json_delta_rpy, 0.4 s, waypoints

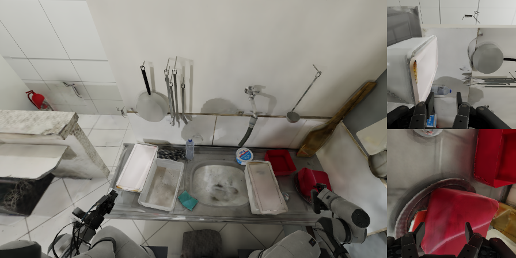R 368 -700 91, 63 -13 -77, 78 10 62, 69. L 284 475 197, 92 -40 1, -1 0 100, 40. Camera -75 52 1162, 65 1 -76, 2 -100 1

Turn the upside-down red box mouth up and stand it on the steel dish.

{"right": {"position": {"x": 89.7, "y": -23.4, "z": 0.2}, "rotation": {"roll": -0.2, "pitch": 0.3, "yaw": 0.0}}, "left": {"position": {"x": 0.0, "y": 0.1, "z": 0.0}, "rotation": {"roll": -0.1, "pitch": 0.0, "yaw": 0.0}}}
